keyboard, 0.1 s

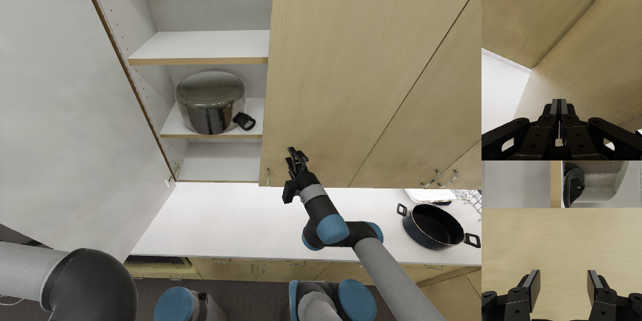R 167 502 484, -22 0 98, 0 -100 0, 45. L -576 528 197, 50 36 79, 74 -65 -18, 1. Camera 1161, -2 73 68, 100 2 0

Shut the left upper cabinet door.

L> d1 w1 x1
